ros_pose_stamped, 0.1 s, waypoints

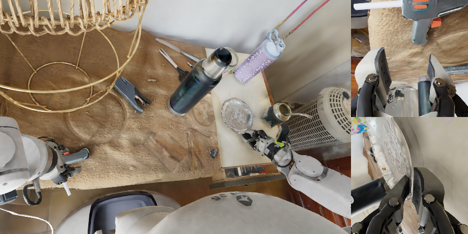R 346 -396 30, 78 26 -57, -54 -19 -82, 2. L 261 232 85, 11 -34 -93, 95 31 0, 49. Camera 148 195 705, 33 -38 -86, -13 -92 36
right_pose: {position: {x: 0.3458, y: -0.3958, z: 0.0301}, orientation: {x: -0.723, y: 0.514, z: -0.272, w: 0.374}}
right_gripper: {position: 0.0021}
left_pose: {position: {x: 0.2613, y: 0.2318, z: 0.0848}, orientation: {x: 0.577, y: 0.796, z: -0.109, w: 0.146}}
left_gripper: {position: 0.0495}

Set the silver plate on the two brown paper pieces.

right_pose: {position: {x: 0.3455, y: -0.3964, z: 0.0231}, orientation: {x: -0.723, y: 0.516, z: -0.271, w: 0.372}}
right_gripper: {position: 0.0217}
left_pose: {position: {x: 0.2611, y: 0.2312, z: 0.0849}, orientation: {x: 0.582, y: 0.793, z: -0.109, w: 0.146}}
left_gripper: {position: 0.0503}
